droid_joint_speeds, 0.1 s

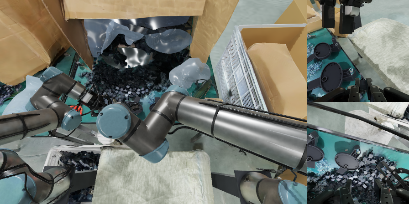R joints 147 -70 99 -145 -106 37, 327 133 185, 46 20 -87, -30 95 6, 47. L joints 59 -81 135 -152 -134 -88, 339 211 95, -27 -65 -71, -84 52 -16, 16. Camera 102 -32 742, 42 5 -91, 2 -100 -4

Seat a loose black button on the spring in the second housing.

[0.00, 0.00, 0.02, -0.04, 0.00, -0.02, 0.48, 0.00, 0.02, -0.02, 0.04, -0.02, 1.76, 1.00]
